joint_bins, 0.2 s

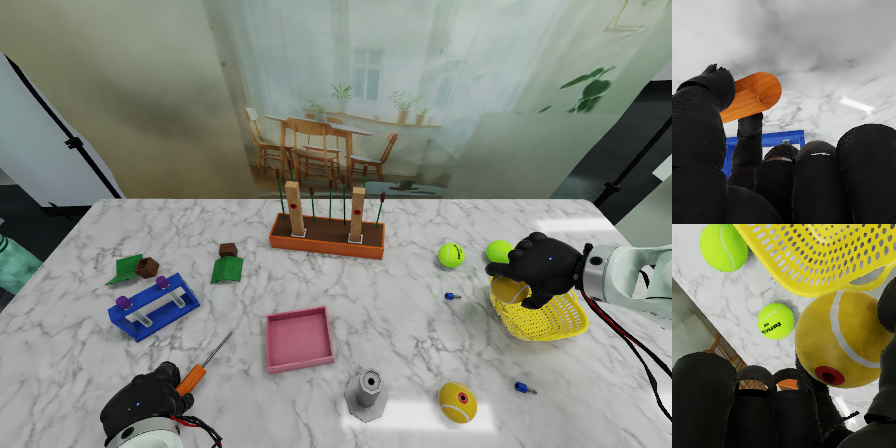R joints -45 -12 17 -93 -56 -19 -3, 455 -360 129, -1 0 -100, -86 -50 1, 60, tips -15 -103 204, -9 -179 195, -10 -130 105, 7 -131 92, 23 -123 99. L joints 127 -84 -80 -117 89 48 -17, 288 263 42, 31 -17 -94, 48 88 0, 18, tips -18 129 205, -28 162 189, -21 130 100, -12 126 85, 11 123 92. Camera 170 -11 611, 68 0 -74, 0 -100 0

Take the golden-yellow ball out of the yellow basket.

126 123 127 117 130 140 141 46 128 128 128 128 128 128 128 128 128 128 128 128 128 128 128 129 111 118 137 132 110 139 1 128 128 128 128 128 128 128 128 128 128 128 128 128 128 128
